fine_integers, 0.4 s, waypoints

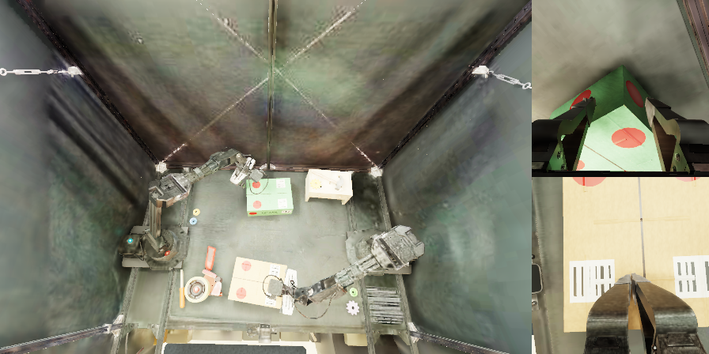R -165 -28 101, 9 60 -79, 99 -15 0, 0. L 320 107 83, -14 -20 -97, 84 -54 0, 54. Camera -175 8 1137, 44 0 -90, 2 -100 1
-16461,-2800,10087,-19978,-17115,-6774,0,31974,10680,8276,26432,14376,-3305,5361

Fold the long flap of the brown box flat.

-17168,-2741,9729,-19822,-17234,-6708,0,31976,10679,8278,26442,14348,-3301,5460
